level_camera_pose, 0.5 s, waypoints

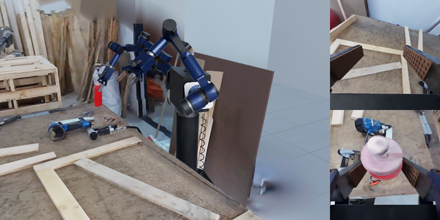R -482 596 2060, -50 82 -28, -48 0 88, 62. L -192 352 1311, -65 60 -46, -66 -16 73, 74. Base. Camera 841, 0 34 94, 100 0 0
R379649765450582472452500588062 L452588578435560454434484573074 B500500500

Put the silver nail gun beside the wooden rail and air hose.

R379649765450582472452500588037 L423592604436561453436493577074
